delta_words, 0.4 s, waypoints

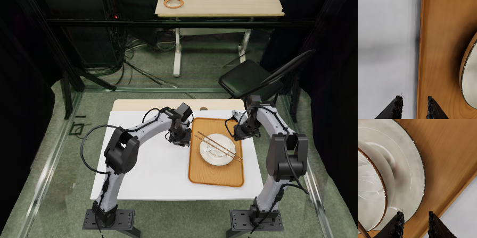R 260 883 486, -25 97 2, 89 23 39, 24. L 11 913 470, 31 95 -7, 94 -32 -11, 24. Camera 979, -2 83 56, 100 3 0

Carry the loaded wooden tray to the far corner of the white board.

R right 35 down 5 near 25 tipnear 5 cw 16 tipleft 3 open 1 L right 4 up 5 away 6 tipaway 1 tipright 1 close 1
